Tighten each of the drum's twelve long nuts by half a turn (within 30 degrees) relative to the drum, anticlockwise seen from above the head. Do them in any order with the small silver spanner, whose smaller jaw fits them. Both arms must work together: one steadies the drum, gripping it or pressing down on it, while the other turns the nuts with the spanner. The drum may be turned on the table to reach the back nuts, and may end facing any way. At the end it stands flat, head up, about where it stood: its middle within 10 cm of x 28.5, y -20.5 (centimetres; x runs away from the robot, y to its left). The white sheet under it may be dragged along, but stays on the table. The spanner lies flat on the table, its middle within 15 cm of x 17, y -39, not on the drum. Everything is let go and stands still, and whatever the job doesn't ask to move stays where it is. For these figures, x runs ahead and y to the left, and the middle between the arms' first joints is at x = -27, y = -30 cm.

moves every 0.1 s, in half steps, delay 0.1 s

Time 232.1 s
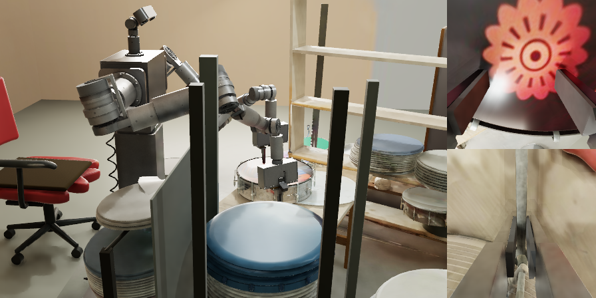C520 R551714671507599492410503456006e499599624 L548698744501600499408501460052e504655801

R497500479500536500500 L497502500
R487500482500548500500
R480500483500560500500e498478504 L499504501
R476500492500564500500 L499504501
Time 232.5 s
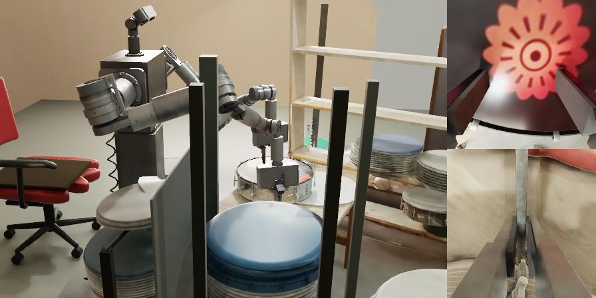C520 R549715667504600491401503488006e500598624 L548698744501600499408501460052e504655801

R473498497499566501500
R476498506500560500500
R482498513500554500500
R489500512500542500500
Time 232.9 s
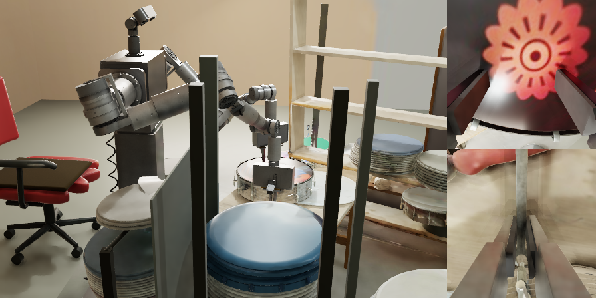C520 R543715668499600490407502537006e499595626 L548698744501600499408501460052e504655801

R495502512500530500500
R497500511499528501500
R498500515500528500500
R501500513500520500500
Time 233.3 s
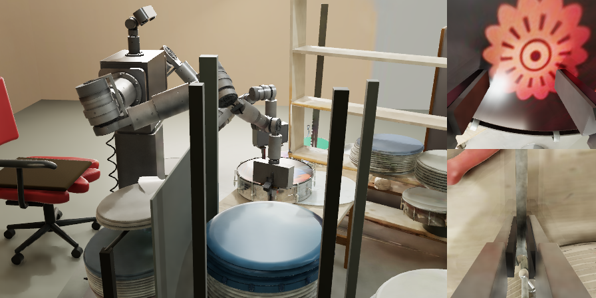C520 R543714670496599491420503559006e499596629 L548698744501600499408501460052e504655801

R504500510500514500500
R503502506500506500500e502514496
Re502510493
hold
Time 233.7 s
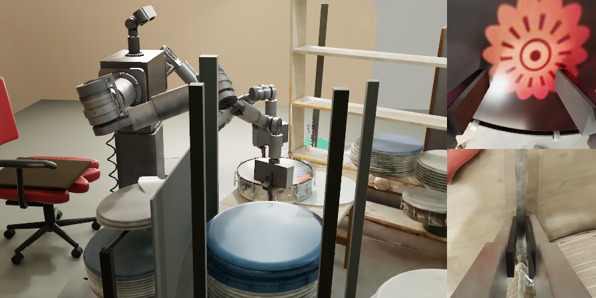C520 R543714672496599490425503566006e498597630 L548698744501600499408501460052e504655801

hold
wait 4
R503500497500480500500
R505500493499458499500
R513500491499428499500
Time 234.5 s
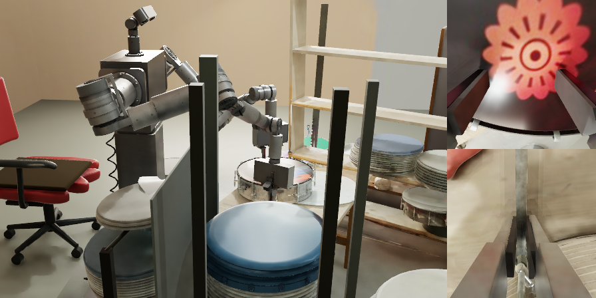C520 R544714671497599490418503557006e499598629 L548698744501600499408501460052e504655801

R523498490500400500500 L497502500
R523500496501396501500
R524500500499398501500
R518500502500424500500
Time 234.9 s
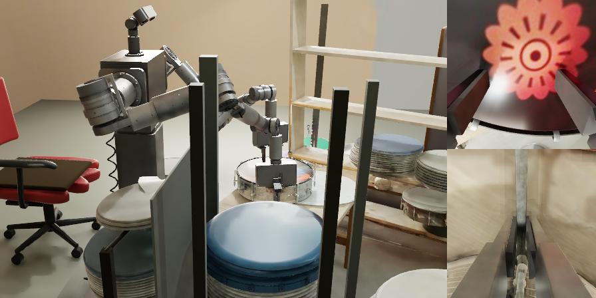C520 R549714670505599490401503485006e499598626 L548698744501600499408501460052e504655801

R512500505500450500500
R509500495500480500500
R506502489500504500500
R507500483497512500500 L499504501
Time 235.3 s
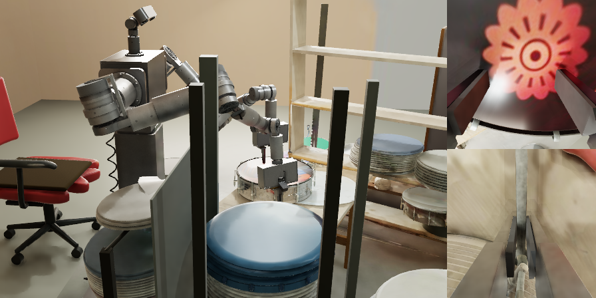C520 R551714671508599493410503456006e500599624 L548698744501600499408501460052e504655801

R507498481496514498500
R500498479493528495500
R493498480492542494500
R489498485492536497500
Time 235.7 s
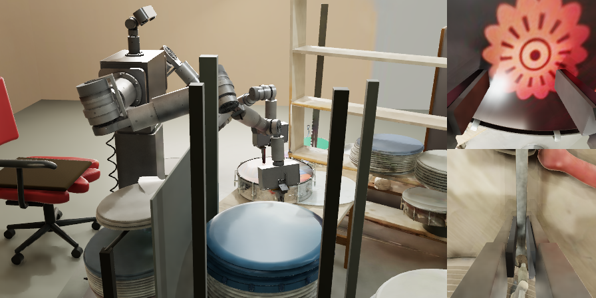C520 R552714666508599488403504474006e499599625 L548698744501600498408501460052e504655801

R489498491493528498500
R494498500496514498500
hold
hold
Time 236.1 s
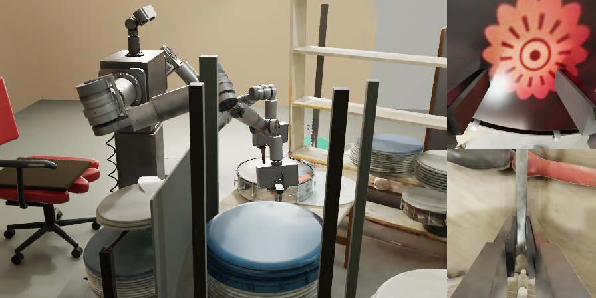C520 R550714665506598482401505491006e499598628 L548698744501600498408501460052e504655801

L499504501
L499504501
L499502501
L497502503
L497504503
L497504500
R486500499500508500500 L499492501
R473500500500516500500 L499482501
R459500502500524500500 L498470504
R447500504500532500500 L498460507
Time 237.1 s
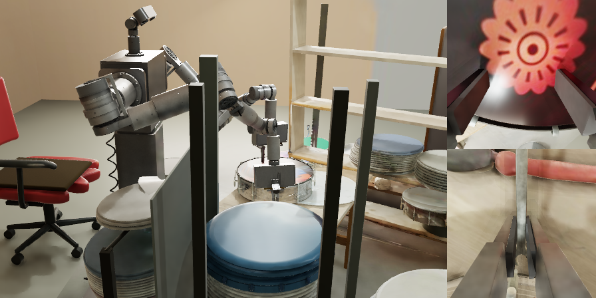C520 R545714665505598481400505500006e499596628 L547697745500600500408500460052e504655802

R439498510500536500500 L495454518
R434498514500540500500 L493450528
R430498520500542500500 L494450535
R426498529500542500500e498488507 L491452538
